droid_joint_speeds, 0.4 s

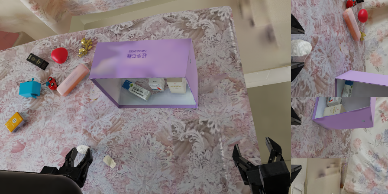R joints 21 -87 59 -129 -42 -31 -45, 252 -270 170, 85 23 -47, 26 -96 0, 69. L joints 10 62 -76 -98 39 -44 53, 219 286 39, 89 0 -45, 0 -100 0, 50. Camera 155 -198 890, 29 28 -91, 8 -96 -27

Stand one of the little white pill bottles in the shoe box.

[0.00, 0.00, 0.00, 0.00, 0.00, 0.00, 0.00, 0.35, -0.02, -0.04, 0.01, 0.05, 0.03, 0.00, -0.04, 0.53]
